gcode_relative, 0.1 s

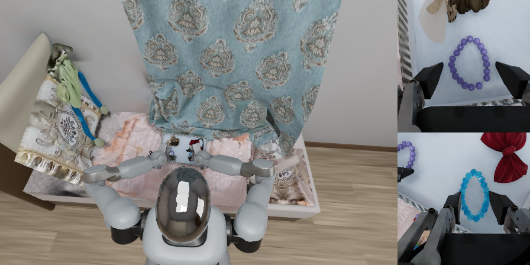R 546 21 45, 46 22 -86, 42 -91 -1, 41. L 550 185 17, 50 -10 -86, -19 -98 0, 80. Camera -117 -31 1390, 54 1 -84, 6 -100 3

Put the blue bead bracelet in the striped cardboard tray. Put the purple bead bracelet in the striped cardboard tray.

T1 G91 G1 X-0.3 Y-0.4 Z-4.8 A0.0 B0.0 C0.0 S0.0
T2 G91 G1 X0.0 Y0.0 Z0.0 A0.0 B0.0 C0.0 S80.6
